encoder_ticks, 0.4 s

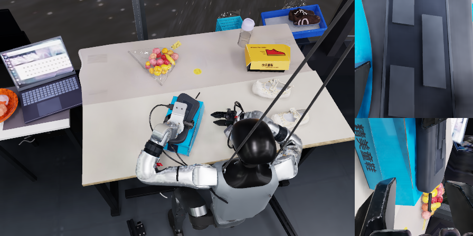R joints -49 -41 31 -38 -23 9 59, 269 39 145, 40 80 -45, 22 39 89, 39. L joints -29 80 5 -26 -105 66 16, 300 166 116, 68 -36 -64, -46 -89 0, 83. Camera -326 255 1088, 55 -6 -84, -11 -99 0
1486,1578,2400,1621,1784,2148,2715,39,1714,2958,2105,1756,853,2801,2229,83

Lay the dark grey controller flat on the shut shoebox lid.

1486,1578,2400,1621,1784,2148,2715,38,1697,2966,2092,1766,833,2804,2240,83
